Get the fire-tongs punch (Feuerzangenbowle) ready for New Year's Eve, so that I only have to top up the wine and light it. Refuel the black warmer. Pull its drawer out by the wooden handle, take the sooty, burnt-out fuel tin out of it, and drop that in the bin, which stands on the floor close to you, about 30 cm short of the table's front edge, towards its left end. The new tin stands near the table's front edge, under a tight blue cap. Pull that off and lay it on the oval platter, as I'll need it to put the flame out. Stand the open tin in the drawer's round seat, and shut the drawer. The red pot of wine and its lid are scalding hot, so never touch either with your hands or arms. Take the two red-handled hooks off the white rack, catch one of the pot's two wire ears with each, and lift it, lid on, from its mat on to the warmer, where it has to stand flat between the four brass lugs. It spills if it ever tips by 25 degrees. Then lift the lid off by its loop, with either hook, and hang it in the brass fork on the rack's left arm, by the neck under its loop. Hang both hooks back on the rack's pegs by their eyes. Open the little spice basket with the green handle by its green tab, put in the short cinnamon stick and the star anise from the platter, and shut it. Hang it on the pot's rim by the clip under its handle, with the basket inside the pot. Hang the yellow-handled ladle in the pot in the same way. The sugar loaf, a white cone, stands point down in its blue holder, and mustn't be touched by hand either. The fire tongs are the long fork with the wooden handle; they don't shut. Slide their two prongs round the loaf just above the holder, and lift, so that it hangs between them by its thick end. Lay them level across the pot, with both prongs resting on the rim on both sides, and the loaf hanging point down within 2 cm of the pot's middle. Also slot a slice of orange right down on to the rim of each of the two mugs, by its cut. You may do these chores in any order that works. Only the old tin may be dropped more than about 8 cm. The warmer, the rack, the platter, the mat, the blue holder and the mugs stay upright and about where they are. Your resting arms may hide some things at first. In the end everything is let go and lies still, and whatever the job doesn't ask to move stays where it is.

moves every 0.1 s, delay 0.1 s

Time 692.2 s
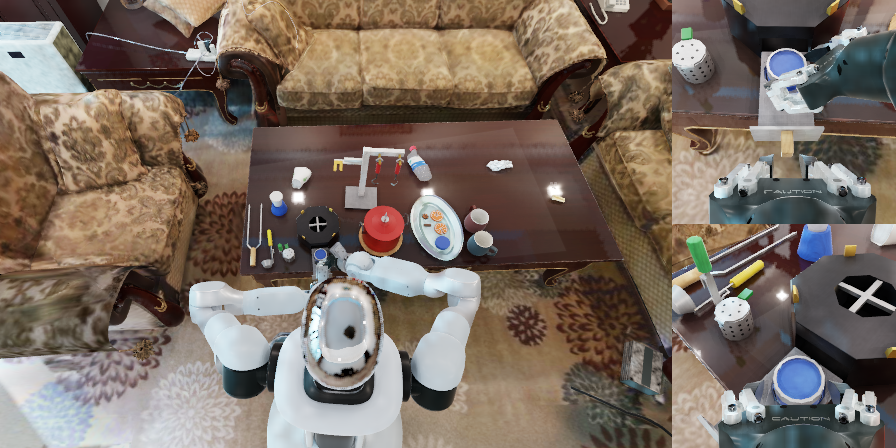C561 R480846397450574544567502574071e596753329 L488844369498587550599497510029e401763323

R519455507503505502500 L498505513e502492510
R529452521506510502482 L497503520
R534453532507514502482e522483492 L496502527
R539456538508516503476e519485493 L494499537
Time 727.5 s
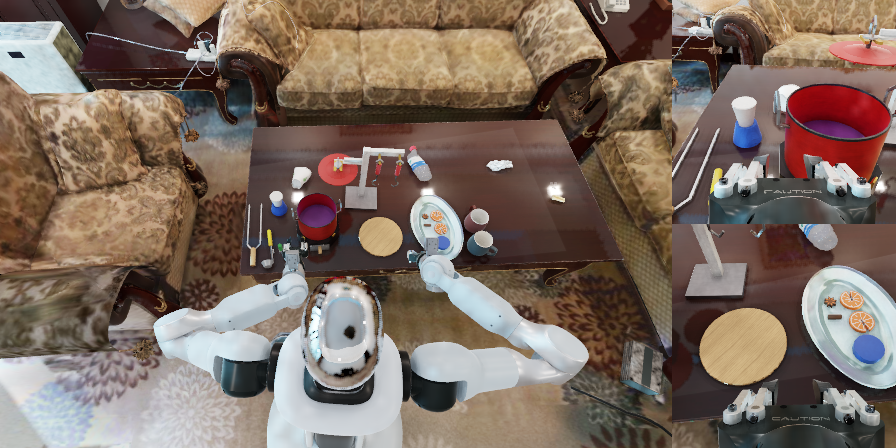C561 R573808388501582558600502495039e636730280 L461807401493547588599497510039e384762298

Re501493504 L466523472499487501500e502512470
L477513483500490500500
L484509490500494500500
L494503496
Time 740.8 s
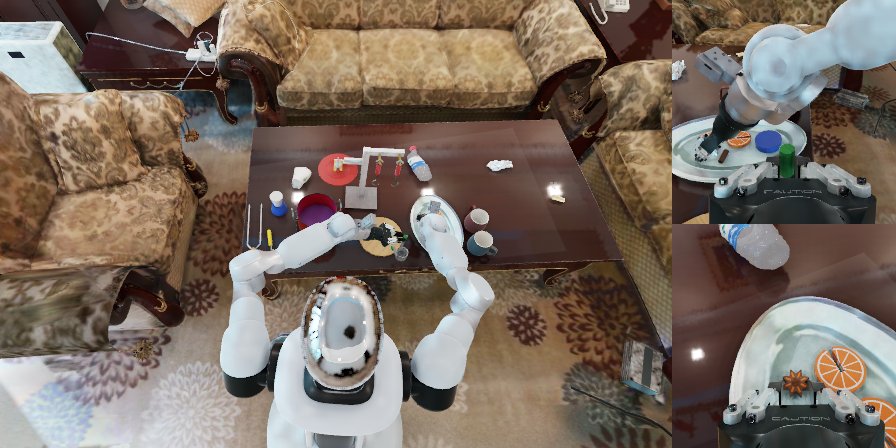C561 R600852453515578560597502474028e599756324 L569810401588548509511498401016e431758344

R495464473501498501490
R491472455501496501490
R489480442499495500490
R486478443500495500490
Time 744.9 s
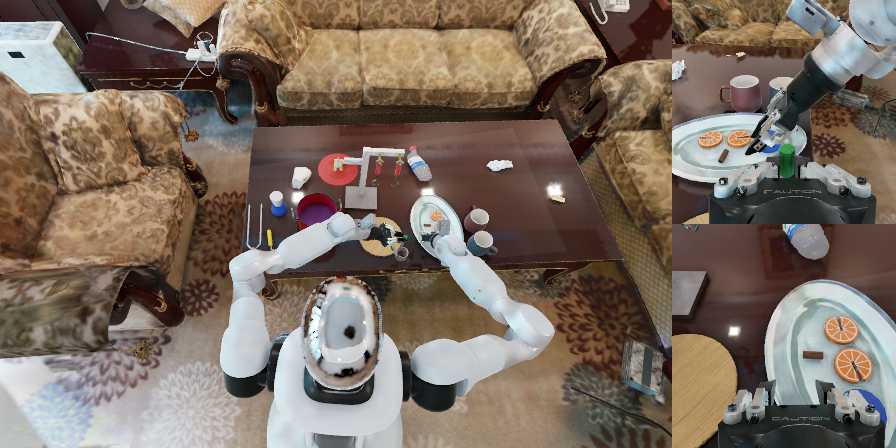C561 R594835425498578562600502500045e627743298 L569810401588548509511498401016e431758344

R518515530500505499500e484504527
R510508515e492498516
R504502506
R501502500
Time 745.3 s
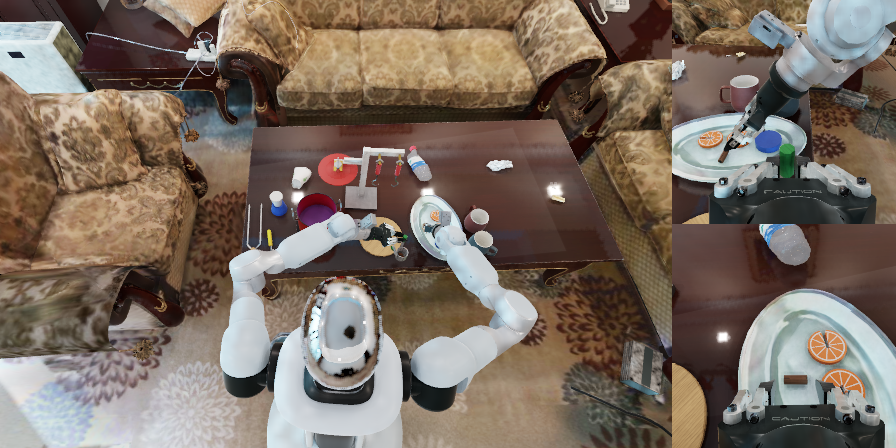C561 R600840435502578562600502495045e621746307 L569810401588548509511498401016e431758344

R500502499
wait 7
R500512507
R500523514500499500500
R500523513
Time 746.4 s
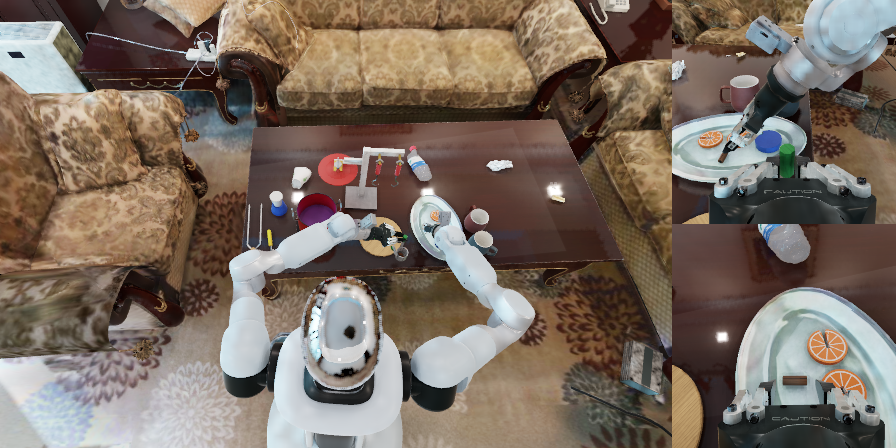C561 R599843437502578562600502496045e620747309 L569810401588548509511498401016e431758344

R503517510
R503511507
R501509505
R501503503500500500460
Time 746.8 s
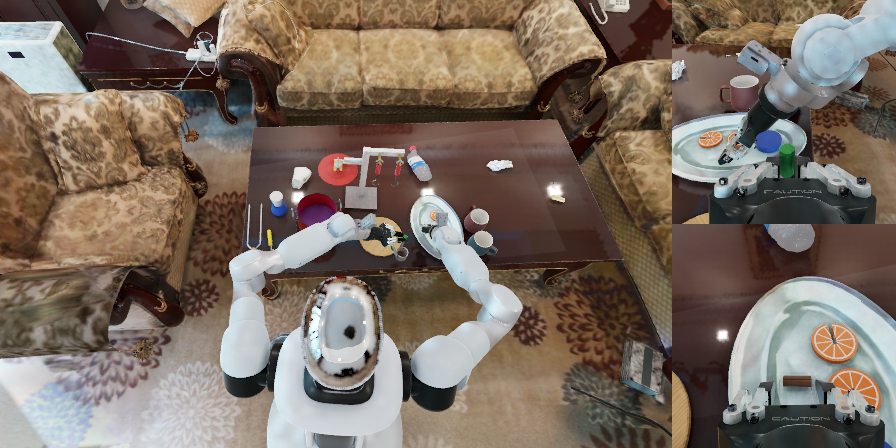C561 R600851440501579562600501496045e615750313 L569810401588548509511498401016e431758344

R500500502500500500460
R500498502500500500466
R500498502500500500470
R500498502501500500470
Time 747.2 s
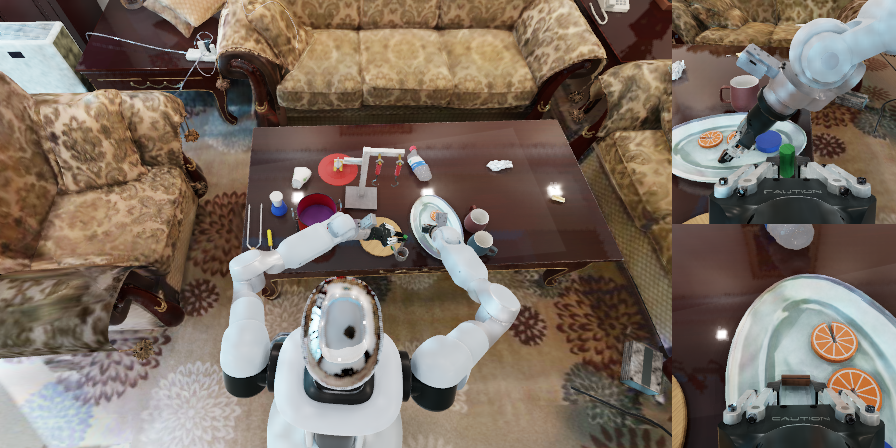C561 R600852440502579561600501496031e614751314 L569810401588548509511498401016e431758344

R500498501501500500470
hold
hold
hold
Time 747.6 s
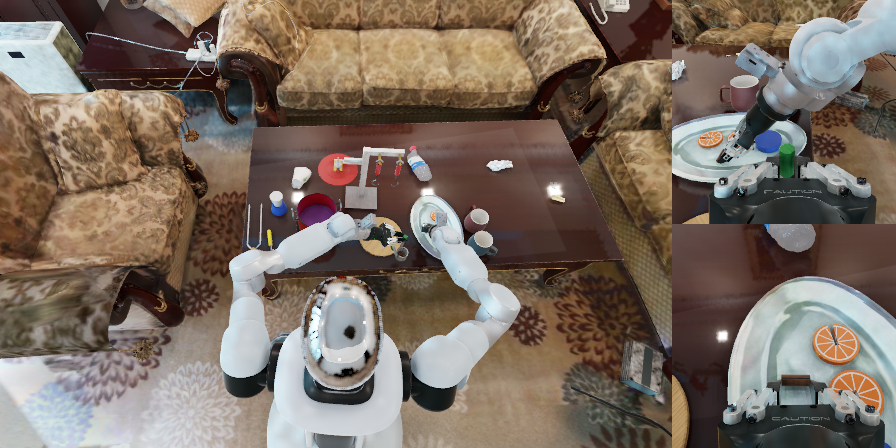C561 R599851441501578562600502496031e614750314 L569810401588548509511498401016e431758344

hold
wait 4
R498483497
R497466494500499500490
R487461479500497501490
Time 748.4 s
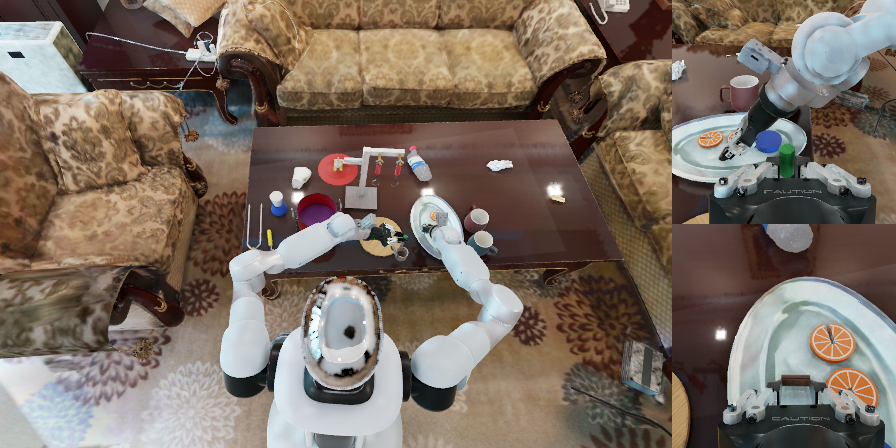C561 R600848439502579561600501496031e617749311 L569810401588548509511498401016e431758344

R478465465501495501490
R472472454500494501490
R471474451500494501490
R471471452500494500490
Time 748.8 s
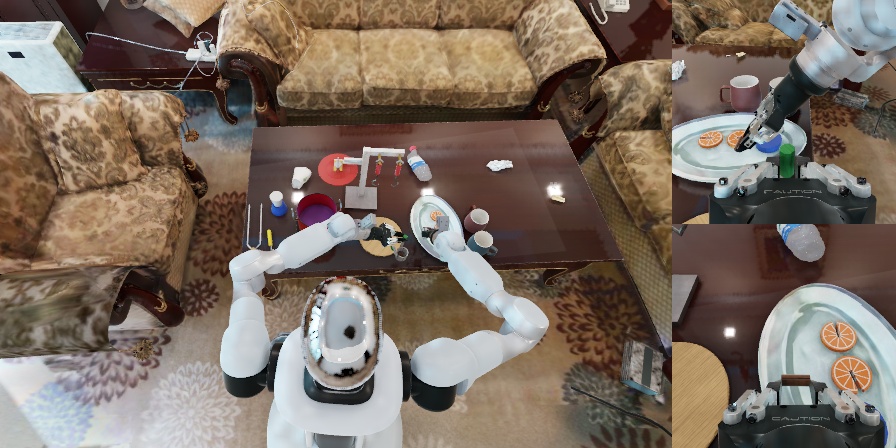C561 R593834425499579562600501501031e627742300 L569810401588548509511498401016e431758344

R472472452500494500490
R467474455500494501490
R465477457500494501490e512479481
R456481463500495501490e506487491
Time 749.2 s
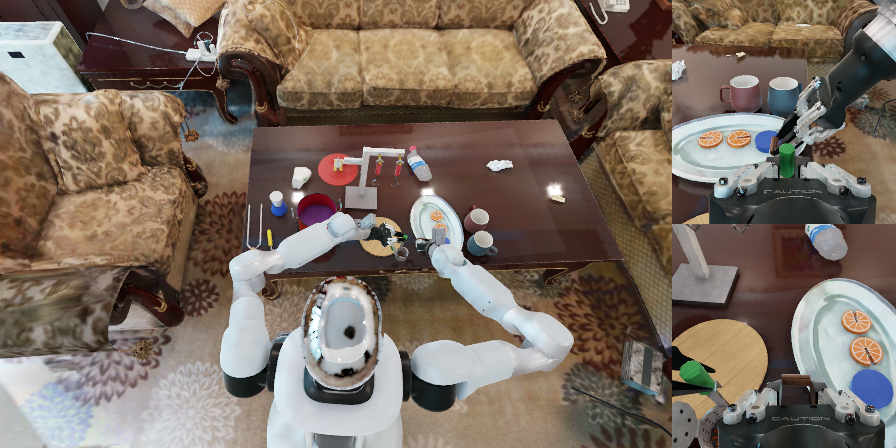C561 R582824407494578562600501508031e634734288 L569810401588548509511498401016e431758344

R452485468500496500490
R458497481500496501490
R470510490499497501490
R487519496
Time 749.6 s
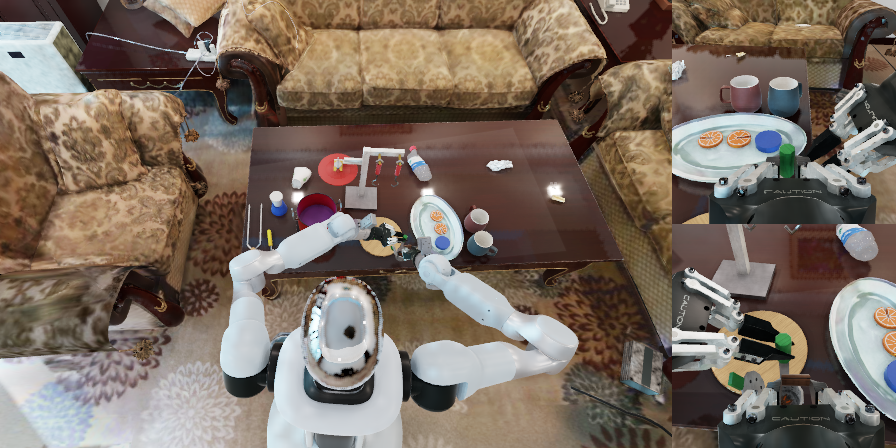C561 R566820397491578562599501512031e634732287 L569810401588548509511498401016e431758344

R494521499
R500519499
R499517498
R499510499500500500514
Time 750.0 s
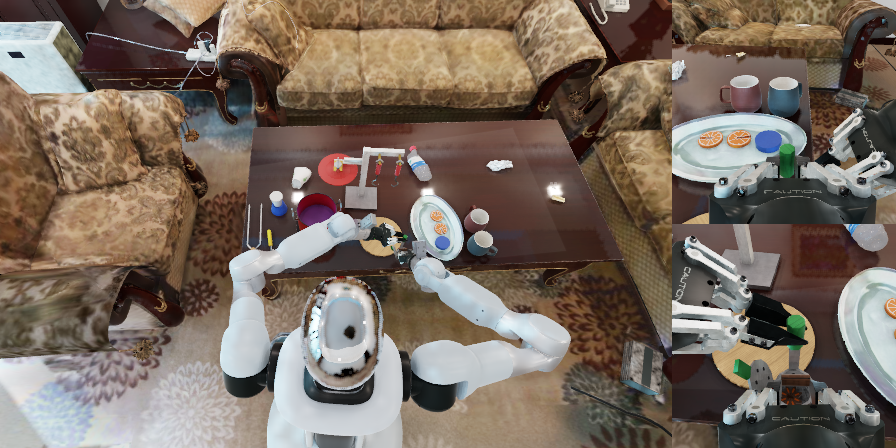C561 R565826397491578561599501513031e633736289 L569810401588548509511498401016e431758344

R498505498500499500507
R498502499500499500505
R499502499
R499502499
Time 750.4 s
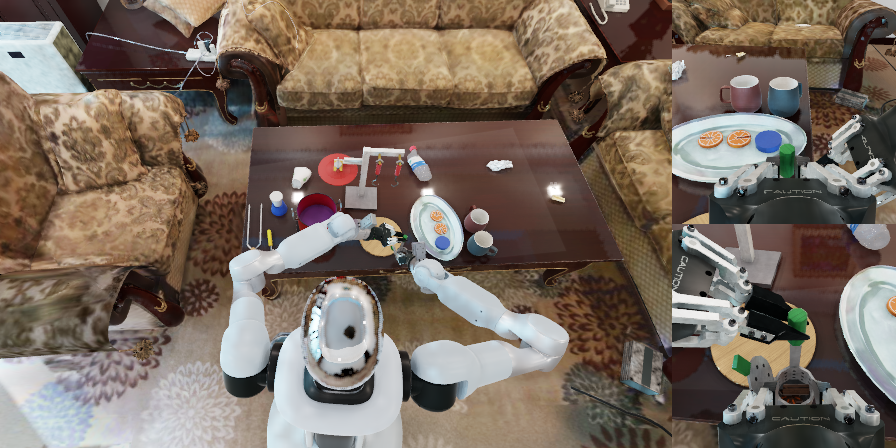C561 R564827396491578562599501513038e633736289 L569810401588548509511498401016e431758344

R499502499
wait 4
R500491498
R500482496
R493472493507500501488
R486468491513500502488
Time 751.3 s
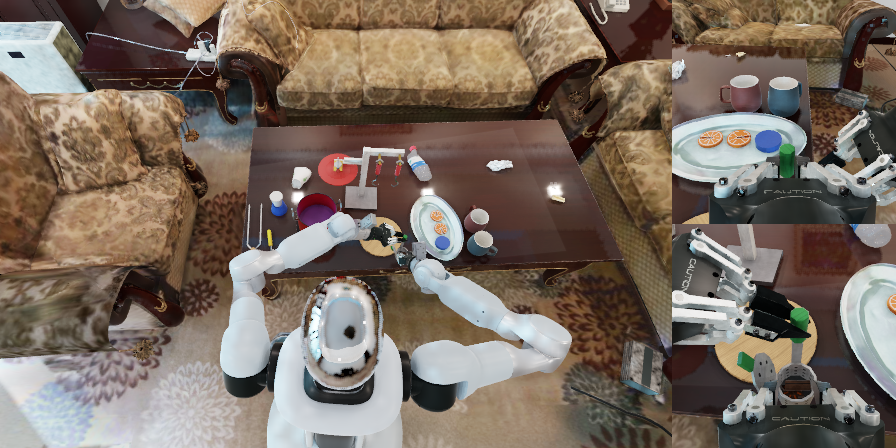C561 R564824395491577563599501514036e633735287 L569810401587548509511498401016e431758344

R471480480519500504471
R463488476525500505477
R464506481514499504481
R472513496505499502495
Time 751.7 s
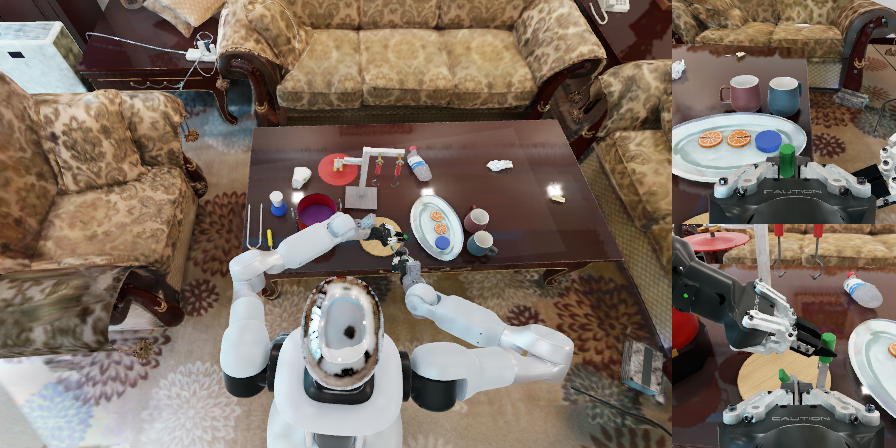C561 R553815391488555582599501514003e634736283 L569810401587548509511498401016e431758344

R488502515503500501500
R499500517
R513490516
R521484511
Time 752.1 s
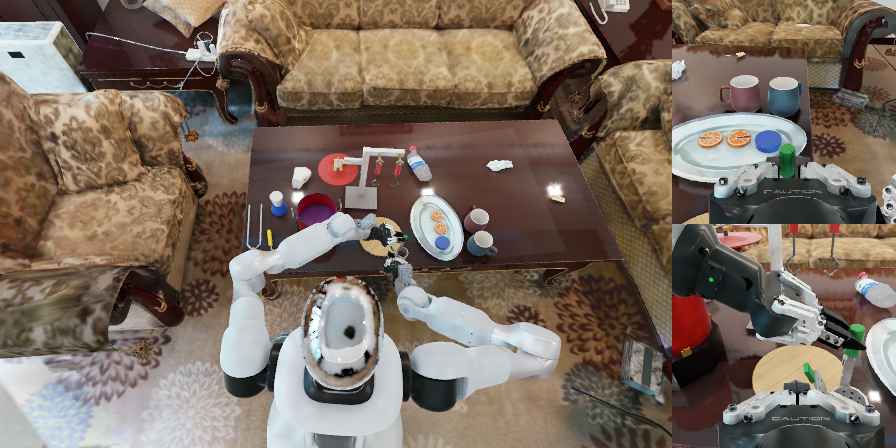C561 R548818394486553583599503515000e632741285 L569810401588548509511498401016e431758344

R528487507e509484485
R529489507e508485485
R530497505
R532502505
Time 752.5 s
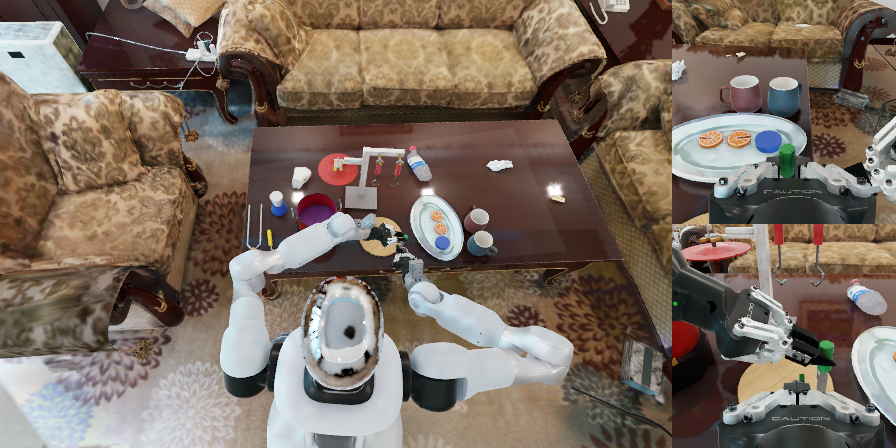C561 R557814396486553584599503515000e634736281 L569810401588548509511498401016e431758344

R530508505
R529512505
R524516504
R521519503
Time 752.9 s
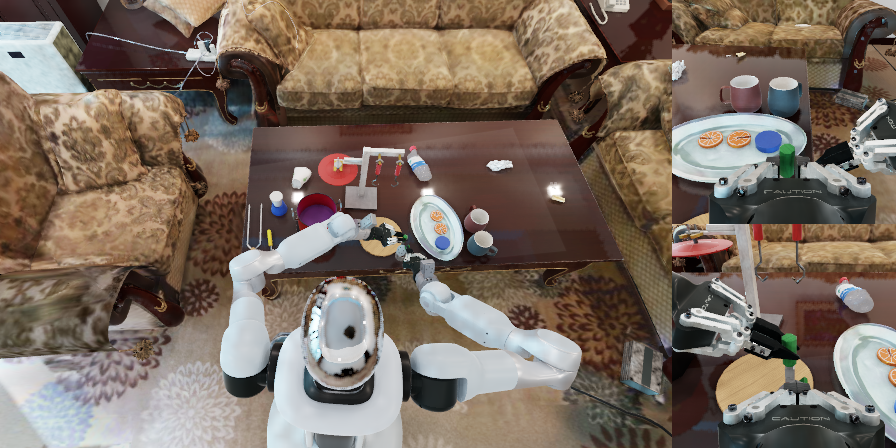C561 R567817398486552584599503515000e636733278 L569810401588548509511498401016e431758344

R515519502
R510518501
R506515501
R506514500
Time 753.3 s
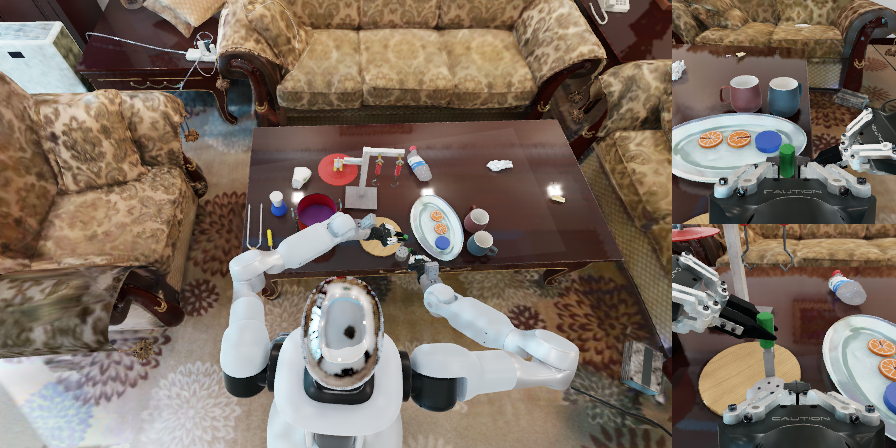C561 R572824398487552584599502514000e635734278 L569810401588548509511498401016e431758344

R504508500
R502503500
R502502499
R502502499
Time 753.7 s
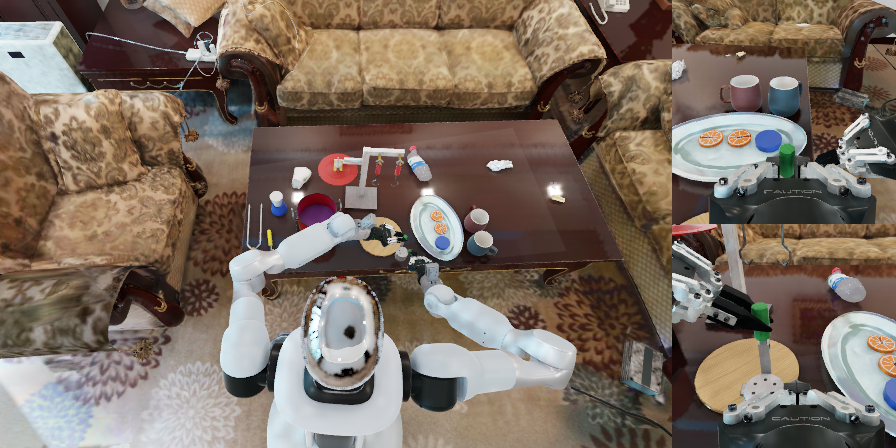C561 R573826399486552584599503514000e635735278 L569811401587548509511498401016e431758344

R502502499
R502502499
R502502499
R502502499
R502502499
R501502500
R503493490
R504484481
R503477476 L491495503500498500490
R499474478 L483491505500496500490
R499483487 L464481511500493500490
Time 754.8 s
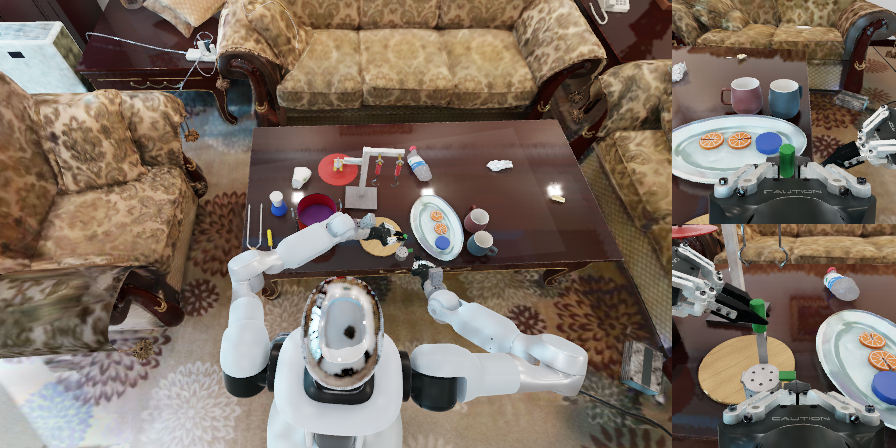C561 R575823392487553584599502514000e637729275 L569809401588547509511498401016e430758344

R497492496 L452473513500491500490
R497495501 L443467517500489500490
R497495501 L445465514500489500490
R497495501 L445465514501489500490
